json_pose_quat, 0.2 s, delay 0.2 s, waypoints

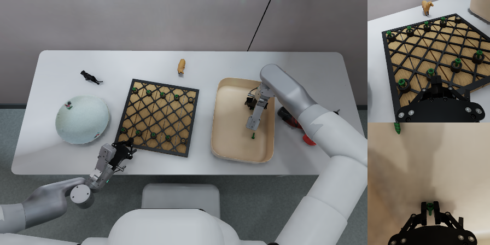R 507 -330 18, 5 -8 -100, 33 94 -6, 12. L 341 190 76, 82 -48 -31, -50 -86 0, 0. Camera 138 -9 909, 32 -1 -95, 0 -100 1
{"right": {"position": [0.507, -0.330, 0.018], "rotation": [0.031, 0.164, 0.985, -0.037], "gripper": 0.012}, "left": {"position": [0.341, 0.190, 0.076], "rotation": [0.152, 0.781, -0.211, 0.567], "gripper": 0.000}}

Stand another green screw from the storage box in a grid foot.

{"right": {"position": [0.517, -0.290, 0.058], "rotation": [0.031, 0.314, 0.935, 0.163], "gripper": 0.007}, "left": {"rotation": [0.151, 0.780, -0.207, 0.571]}}
